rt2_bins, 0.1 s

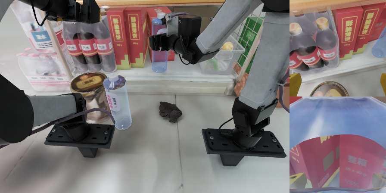R 398 -6 167, 85 52 -10, 52 -85 1, 77. L 235 246 295, 85 -18 -50, -21 -98 0, 93. Camera -264 5 410, 74 8 -67, 8 -100 -4

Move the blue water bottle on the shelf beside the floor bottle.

0 119 129 128 128 128 137 157 128 128 128 128 128 128 1
